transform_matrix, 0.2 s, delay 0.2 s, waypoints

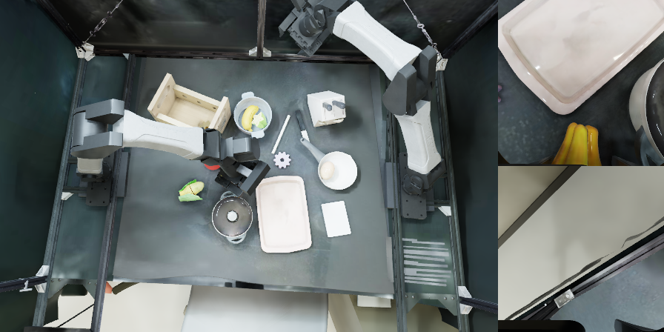R 400 -91 128, 43 12 -89, -53 -77 -36, 72. L 6 55 18, -28 -38 -88, -83 56 2, 64. Camera -185 8 983, 23 1 -97, 4 -100 0
right matrix: 0.728 -0.530 0.434 0.400 -0.629 -0.768 0.118 -0.091 0.271 -0.359 -0.893 0.128; gripper: 0.072
left matrix: -0.480 -0.830 -0.284 0.006 -0.736 0.557 -0.384 0.055 0.477 0.025 -0.878 0.018; gripper: 0.064

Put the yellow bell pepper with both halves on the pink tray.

right matrix: 0.731 -0.527 0.434 0.400 -0.625 -0.772 0.115 -0.090 0.275 -0.355 -0.893 0.128
left matrix: -0.488 -0.830 -0.271 0.007 -0.727 0.558 -0.400 0.048 0.483 0.002 -0.875 0.022; gripper: 0.058
